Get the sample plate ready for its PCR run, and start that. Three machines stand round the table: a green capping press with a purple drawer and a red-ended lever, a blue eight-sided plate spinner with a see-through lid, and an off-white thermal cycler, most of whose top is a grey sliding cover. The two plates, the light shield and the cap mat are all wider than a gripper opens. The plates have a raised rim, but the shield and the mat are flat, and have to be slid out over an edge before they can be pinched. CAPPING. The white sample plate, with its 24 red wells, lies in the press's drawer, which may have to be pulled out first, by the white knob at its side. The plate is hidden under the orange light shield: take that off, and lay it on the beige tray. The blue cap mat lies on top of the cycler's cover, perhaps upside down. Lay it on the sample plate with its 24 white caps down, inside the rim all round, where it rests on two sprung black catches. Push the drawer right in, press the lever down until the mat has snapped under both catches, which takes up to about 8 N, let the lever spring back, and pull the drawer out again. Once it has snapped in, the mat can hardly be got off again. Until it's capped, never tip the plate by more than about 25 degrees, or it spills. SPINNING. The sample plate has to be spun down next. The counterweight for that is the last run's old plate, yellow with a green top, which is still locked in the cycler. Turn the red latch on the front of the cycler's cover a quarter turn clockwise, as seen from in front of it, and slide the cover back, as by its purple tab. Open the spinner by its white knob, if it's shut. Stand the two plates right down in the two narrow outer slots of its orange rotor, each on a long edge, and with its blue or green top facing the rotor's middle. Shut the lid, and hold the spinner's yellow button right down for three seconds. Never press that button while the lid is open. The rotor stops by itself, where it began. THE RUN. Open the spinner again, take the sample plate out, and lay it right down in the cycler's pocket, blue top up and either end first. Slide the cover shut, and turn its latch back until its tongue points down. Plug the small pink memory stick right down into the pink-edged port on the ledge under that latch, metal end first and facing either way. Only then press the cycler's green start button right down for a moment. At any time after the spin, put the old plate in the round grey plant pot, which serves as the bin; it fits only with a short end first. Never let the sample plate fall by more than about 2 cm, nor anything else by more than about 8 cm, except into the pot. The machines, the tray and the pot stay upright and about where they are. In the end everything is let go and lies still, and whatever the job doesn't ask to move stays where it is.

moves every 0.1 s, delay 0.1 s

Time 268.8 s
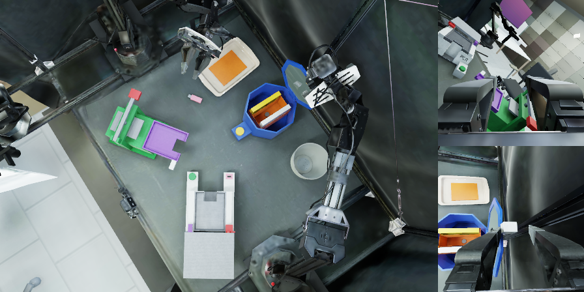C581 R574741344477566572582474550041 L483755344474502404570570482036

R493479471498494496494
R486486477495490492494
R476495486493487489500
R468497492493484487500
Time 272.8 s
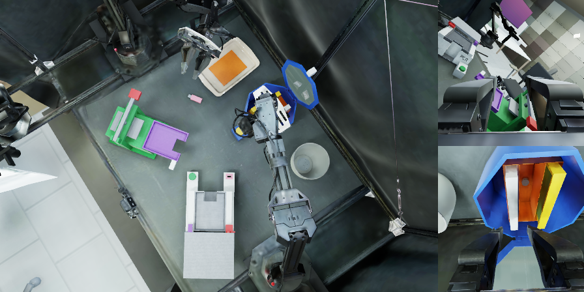C581 R555783324531594514450503586036 L483755344474502404570570482036

R496502493498499499500
R497503493497499499500
R497501495
R497500497
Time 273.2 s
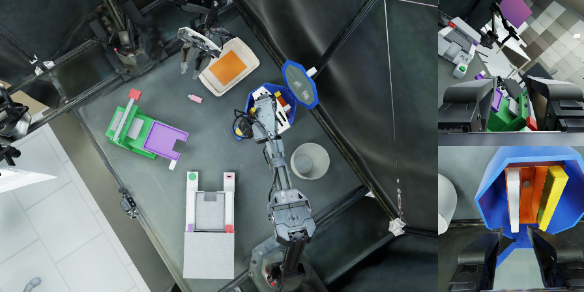C581 R555783323531594513449505586036 L483755344474502404570570482036

R499500498
hold
hold
hold
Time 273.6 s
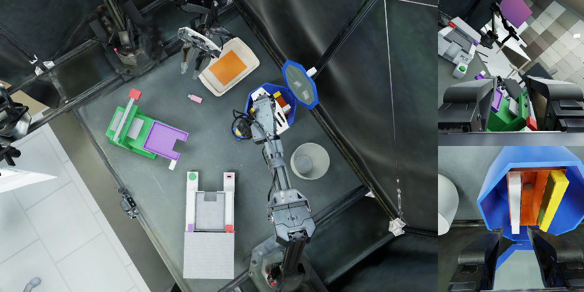C581 R554784322532594513449506586036 L483755344474502404570570482036

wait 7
R500512501
R500525501
R501526501
R501525501
R500519500
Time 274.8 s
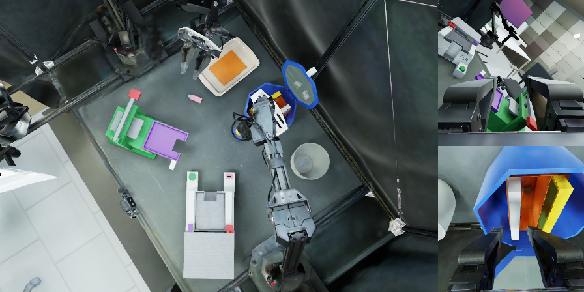C581 R554788323531594514448505586036 L483755344474502404570570482036

R500514500
R501511499
R501510500
R500509500499501499465
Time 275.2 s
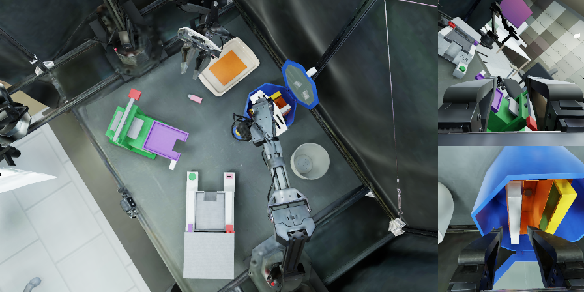C581 R554790323531594514448505585036 L483755344474502404570570482036

R501509500499501499465
R500506500500500500480
R500505499500500500486
R500505499499500500487
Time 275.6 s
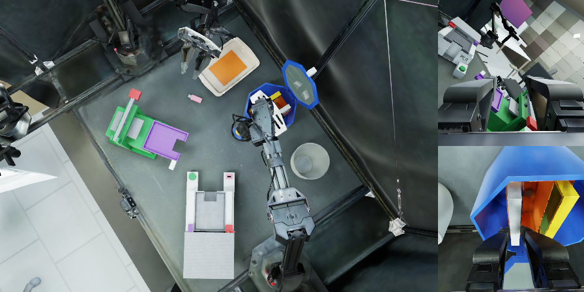C581 R555791323532594514449505586015 L483755344474502404570570482036

R501505500499501500486
R501495500
R501486499
R500473500
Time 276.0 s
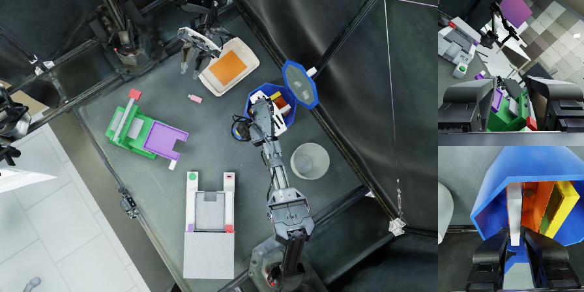C581 R555791323533594514449505586015 L483755344474502404570570482036

R501463502
R501454502
R501447502
R501455501
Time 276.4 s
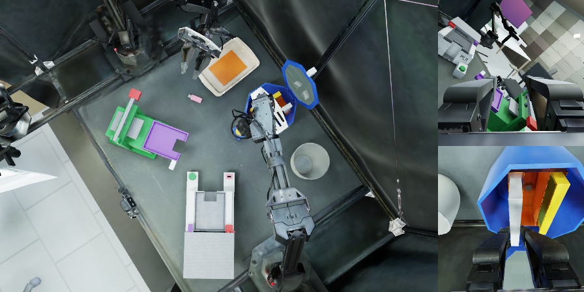C581 R554782322533594510449508586015 L483755344474502404570570482036

R499453500504499502490
R496450500505497502490
R497458500505498502490
R490461496506496504490
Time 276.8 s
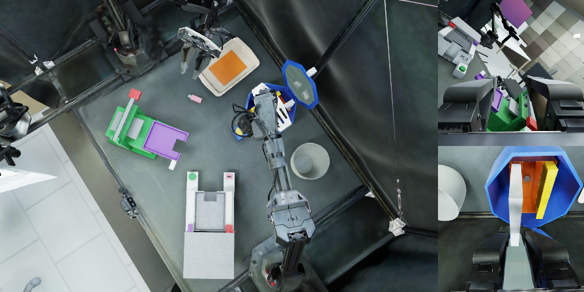C581 R554773322532594511448508585015 L483755344474502404570570482036

R483462493507493506490
R473464487510490510490
R466471481511488512490
R475480485508491508490
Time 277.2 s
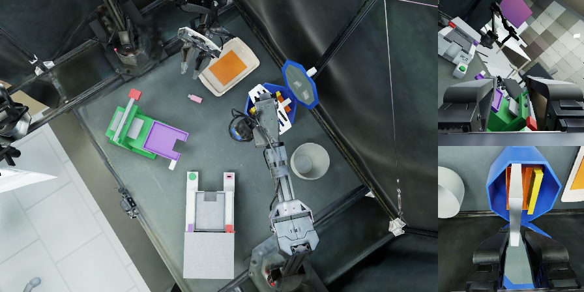C581 R548763319523595520442497581015 L483755344474502404570570482036

R475484485508491509490
R471487483509489511490
R476487487509491509490
R472489485509490509490
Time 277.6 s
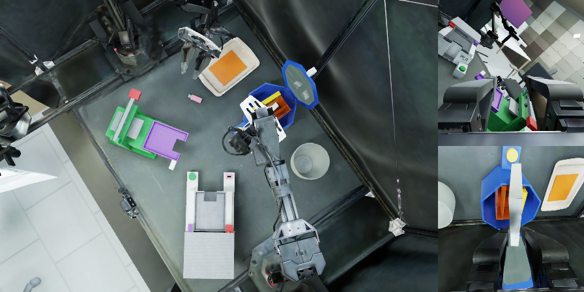C581 R538760314510595530434484573015 L483755344474502404570570482036

R468492483509489511490
R474491486508491509490
R472493485508491510490
R469495483509489511490
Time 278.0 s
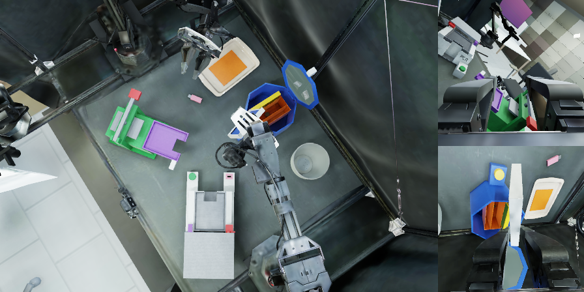C581 R529759309496592538429471564015 L483755344474502404570570482036

R474495487508491509490
R472497486508491510490
R469499484509489512490
R474498487508491510490
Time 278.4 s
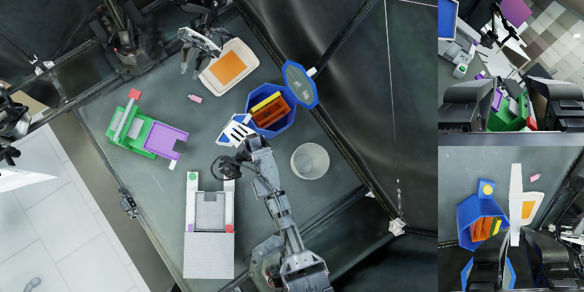C581 R521759304483589543426460554015 L483755344474502404570570482036

R472500486508491510490
R469502483508490511490
R473501486507492510490
R475501487506493509490 L509507489
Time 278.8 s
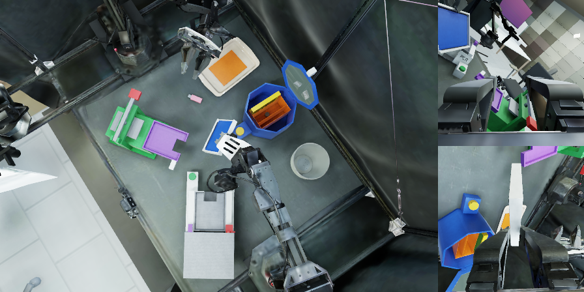C581 R510761298466581548425446538015 L483755344474502404570570482036

R475503487507492510490 L518513479
R473504486507492510490 L523516474
R481500491505496508490 L525517473
R491497497502499505490 L527517472
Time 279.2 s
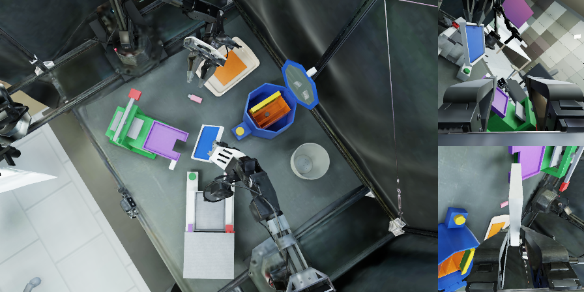C581 R502764293454573550427436526015 L488760337474502404569570482036

R497495500 L527516473
R499496501 L526516472
R499496501 L525515473
R499497501 L522513476
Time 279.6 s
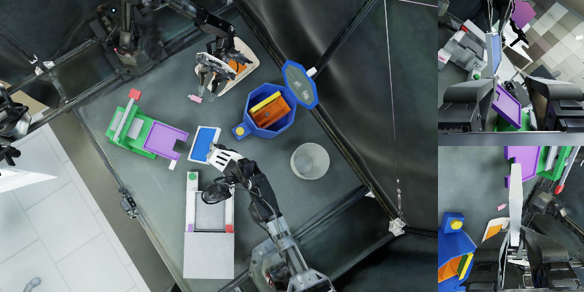C581 R500764293452572550429435525015 L496766328474501404569571482036

R500497502 L517509482
R500497501 L510505484
R500498501 L504502484
L501500485
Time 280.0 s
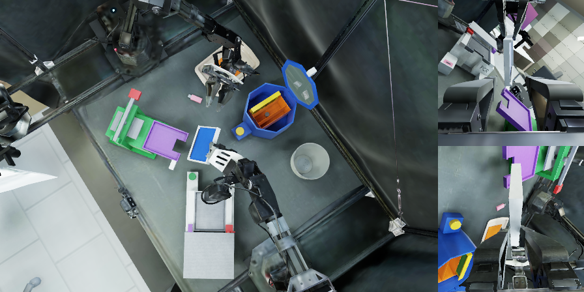C581 R500763293451571550429434525015 L501769321474501403568571483036

L501499487
L502499489
L502499490
L501499490
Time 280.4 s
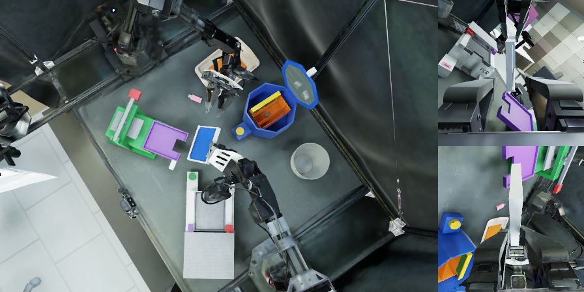C581 R500763293451571551429434525015 L501770317474501403569571483036

L501499490
L501499491
L502499495
L501499497
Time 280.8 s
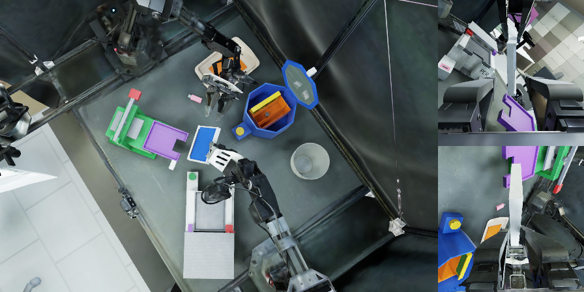C581 R500763293451571551429434525015 L500770314474501404568571482036

L502498499
L502498499
L502498499
L502498499
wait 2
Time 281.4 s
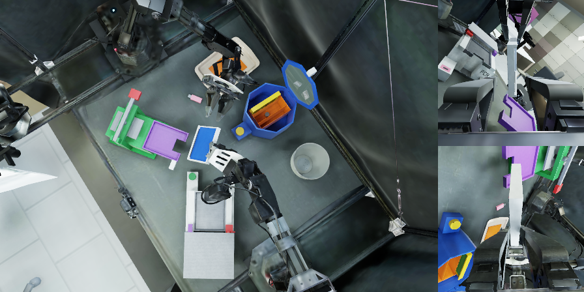C581 R500763293451571551429434525015 L501770314474501403569570482036

hold
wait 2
L497501492500501501500
L495502486
L494502486
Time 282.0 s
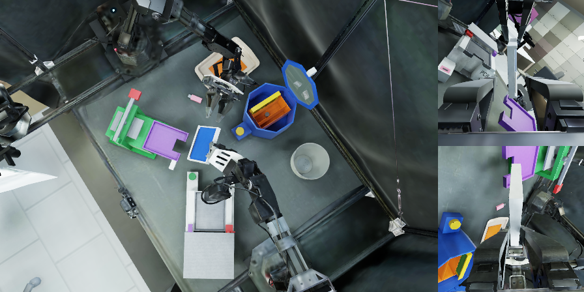C581 R500763293451571551429434525015 L500770313473501404569570482036

L495502488500501501500
L497502491
L497502491500501501500
L497502491
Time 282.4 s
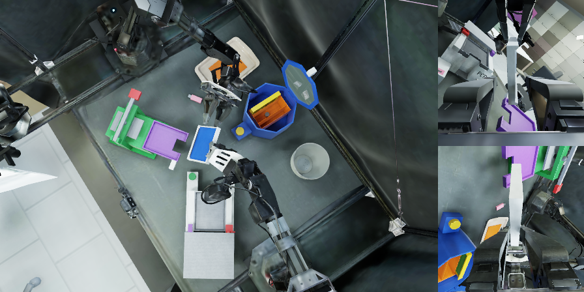C581 R500763293451571551429434525015 L499770308472501404568570481036

L499501494
L498501494
L499501494
L498502493500501500500
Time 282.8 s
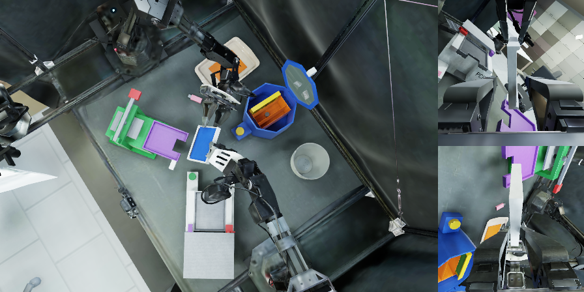C581 R500763293451571551429434525015 L498771306472501404568571480036

L499501496
hold
hold
hold
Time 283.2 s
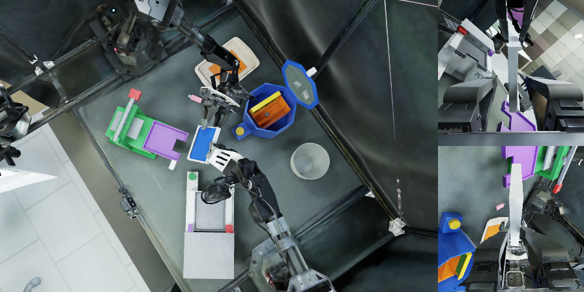C581 R500763293451571551429434525015 L497771304471501404568571480036

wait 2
L500500501500500500464
L500500501500500500464
L500500500500500500479
L500501500500499500492
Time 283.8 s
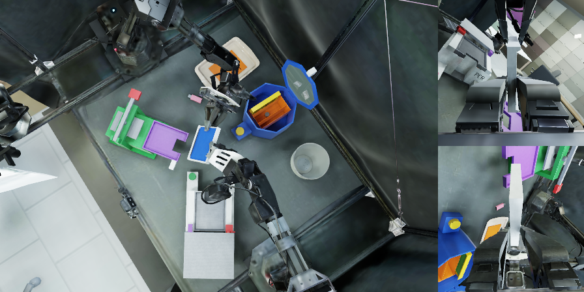C581 R500763293451571551429434525015 L497771304470500405568571479009

L500501500500499500492
L500500500500499500492
hold
hold
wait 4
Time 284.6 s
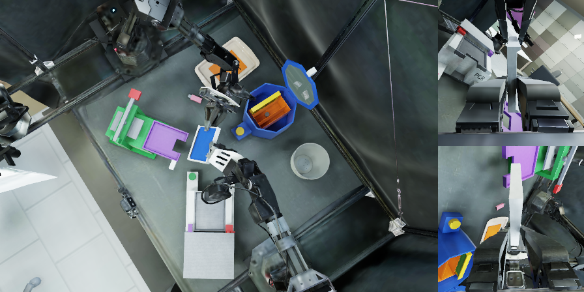C581 R500763293451571551429434524015 L497771304471500404568570479009

hold
R500500500500500500523
R500499501500500500523
R500500500500500500517
L499498500
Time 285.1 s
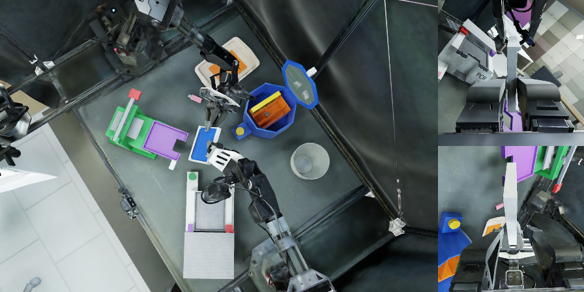C581 R500763293451571551429434525035 L498772304472501404568571481009

L499497500
L499498500
hold
R503496495
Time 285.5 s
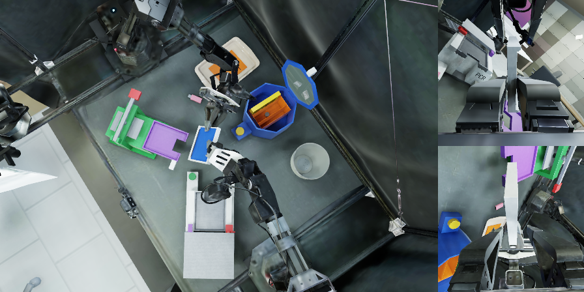C581 R500763293451571551430433525036 L497771304471500404568571480009

R507492492
R512483488
R517479487
R517476503500502497500
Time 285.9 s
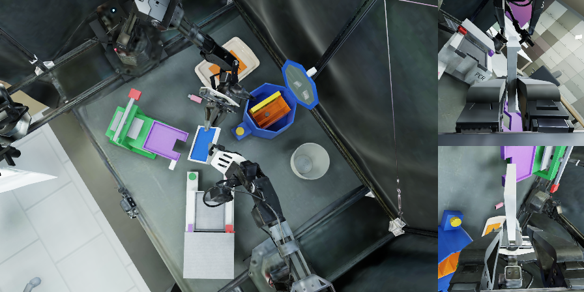C581 R502759290451571551429434524036 L497771304471500404568571480009

R514475519500503496500
R509481520500503496500
R509487526499504496500 L504501487501498504492
R510489533498505494500 L508503475502496509492
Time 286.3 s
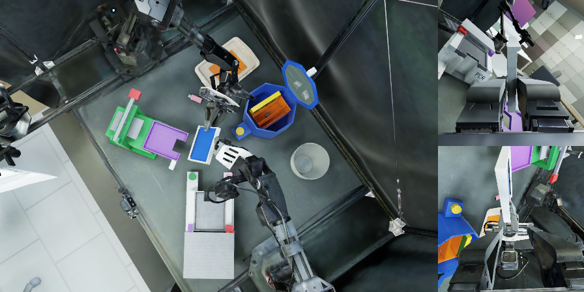C581 R506751294455573552428436527036 L497771304472500404567571480009

R511488538498506494500 L509504465502495511492
R515492539498507493500 L507507462502495512492
R517495539498508492500 L508508463502495513492
R519497539497508492500 L508508464502495513492
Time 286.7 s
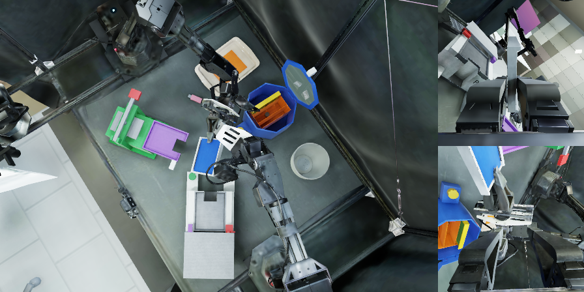C581 R510748307464577552426442535036 L499771294477499403558580486009

R522503537496509492500 L507509465502495513492
R525507536495510492500 L505510465503495513492
R525508533496510491500 L503509467503495512492
R526513529495510491500 L502509466502495513492
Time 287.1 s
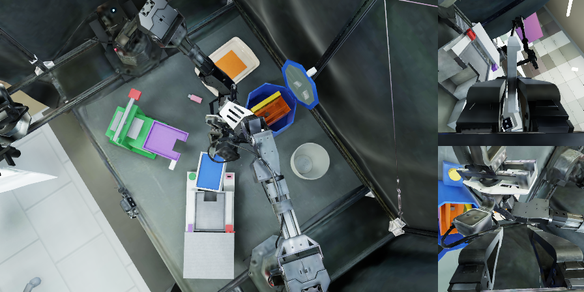C581 R517750319477583551426451546036 L501773282483499401545589491009

R528516526494511491500 L501510465502495514492
R526515521495510492500 L500510469502496512492
R527516518495510492500 L499510469502496512492
R529520517494511491500 L498510468502495514492
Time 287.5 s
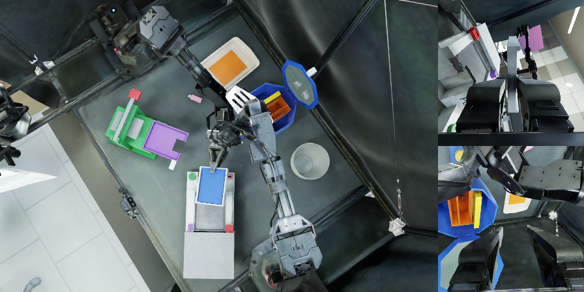C581 R525756328492588546428462559036 L501775271489499401530595495009

R526518514495510492500 L498510471502496512492
R528519512495510492500 L496510472502497512492
R530520511494510491500 L496511472502496513492
R527517509494509492500 L496512476502497511492
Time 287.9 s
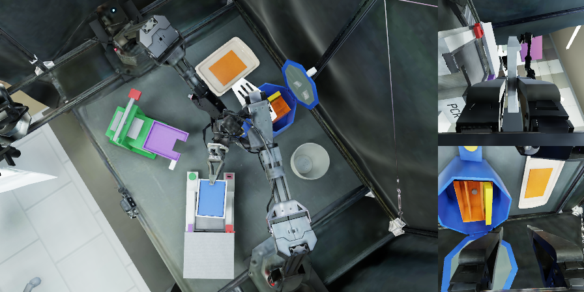C581 R533765333505592539434474570036 L500778262494499400514599499009

R528518507495510492500 L494512479501498508492
R528521506495510491500 L495514482501498507492
R523518504496508492500 L498513486501498506492
R517517502498505495500 L497512490501499504492
